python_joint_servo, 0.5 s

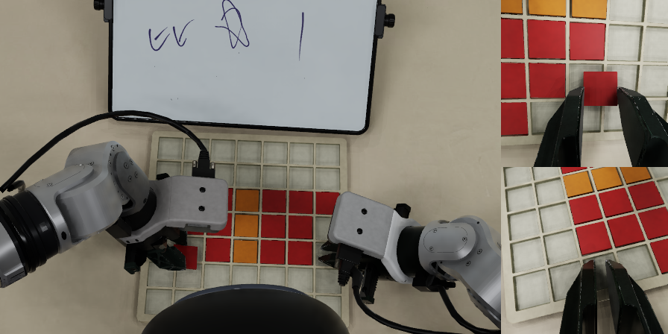R joints -25 -66 37 -13 33 24 39, 253 -102 14, 22 68 -70, 95 -30 1, 8. L joints -75 45 -76 3 -32 43 -56, 259 55 22, -15 -36 -92, -99 6 14, 24. Camera -4 7 864, 39 -3 -92, -4 -100 2
right.servo_j([-0.436, -1.144, 0.643, -0.226, 0.581, 0.422, 0.681])
right.gripper.move(0.008)
left.servo_j([-1.307, 0.779, -1.321, 0.052, -0.557, 0.745, -0.973])
left.gripper.move(0.024)

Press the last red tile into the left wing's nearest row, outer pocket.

right.servo_j([-0.446, -1.140, 0.653, -0.224, 0.584, 0.445, 0.690])
left.servo_j([-1.311, 0.768, -1.315, 0.078, -0.552, 0.725, -0.971])
left.gripper.move(0.013)
